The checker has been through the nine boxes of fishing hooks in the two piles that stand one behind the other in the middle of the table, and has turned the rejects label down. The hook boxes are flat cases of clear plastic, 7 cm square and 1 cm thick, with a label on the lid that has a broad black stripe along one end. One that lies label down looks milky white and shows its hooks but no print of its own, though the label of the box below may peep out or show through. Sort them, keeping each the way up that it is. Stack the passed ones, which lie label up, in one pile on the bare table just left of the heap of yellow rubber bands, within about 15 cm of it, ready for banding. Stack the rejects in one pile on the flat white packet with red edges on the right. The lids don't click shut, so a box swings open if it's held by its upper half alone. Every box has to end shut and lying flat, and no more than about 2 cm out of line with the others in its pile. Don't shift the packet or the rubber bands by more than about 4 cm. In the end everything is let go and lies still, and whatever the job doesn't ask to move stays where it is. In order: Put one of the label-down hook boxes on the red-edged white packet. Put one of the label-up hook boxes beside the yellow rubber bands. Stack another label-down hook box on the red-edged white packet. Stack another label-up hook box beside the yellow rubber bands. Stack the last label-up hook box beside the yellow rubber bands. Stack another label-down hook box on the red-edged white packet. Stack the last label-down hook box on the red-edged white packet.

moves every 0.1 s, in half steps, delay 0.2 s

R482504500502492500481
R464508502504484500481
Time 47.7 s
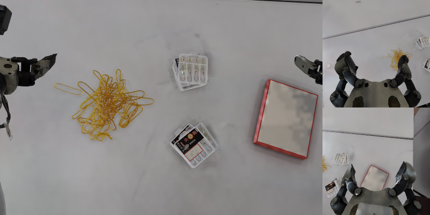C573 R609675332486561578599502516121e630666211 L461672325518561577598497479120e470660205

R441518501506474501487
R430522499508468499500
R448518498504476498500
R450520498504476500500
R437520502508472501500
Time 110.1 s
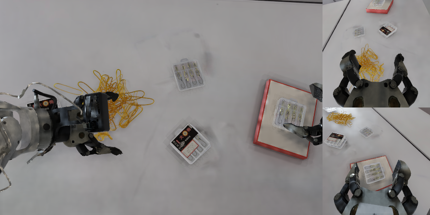C573 R604699311429542557557485581101e681618228 L513703297589542515509516402102e434632224

L558506489500522502500
L576502487500526498500
L547500494500516498500e515502540
L545504493500516500500e517498542
L556510489500522502500
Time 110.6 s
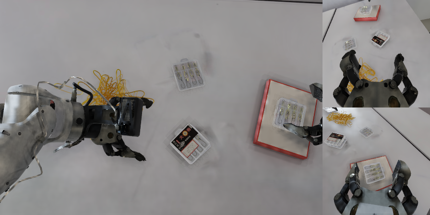C573 R604699311429542557557485581101e681618228 L527703294591541500493516402102e440637232

L556504491500520498500
L549504492500516498500
L549508492500518500500
L554504490500518500500e530496550
L543504493500516500500e526490550
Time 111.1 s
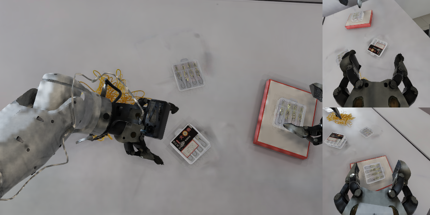C573 R604699311429542557557485581101e681618228 L539705291590542484476516404102e447638242

L531508494502514502500
L529506495502510500500
L523504497500508500500
L519504496500508500500e517490528
L516504498500506500500e513486528
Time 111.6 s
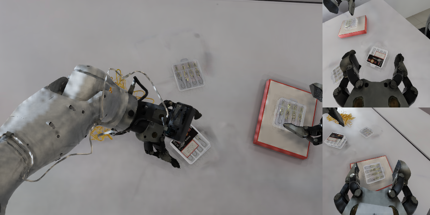C573 R604699311429542557557485581101e681618228 L548706289587542475466516407102e453638250

L512506497500506502500
L512506497500504500500
L512506497500504500500
L510508497500504500500
L510508499500504500500e515490522
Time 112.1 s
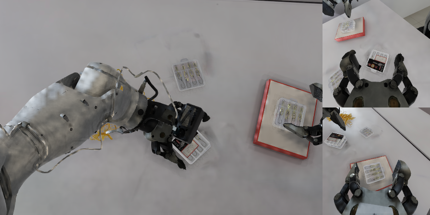C573 R604699311429542557557485581101e681618228 L552708288586542471462516409102e457637255

L506506501e508488519
hold
hold
hold
hold
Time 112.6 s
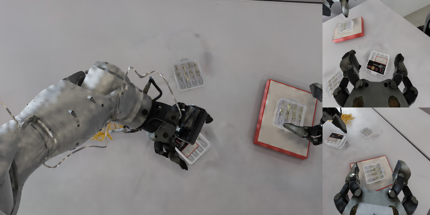C573 R604699311429542557557485581101e681618228 L553709288585542469460516410102e459636257

L503512504500502500500
L505526509
L503530506
L498526502
L498520498
L498516496e513498510
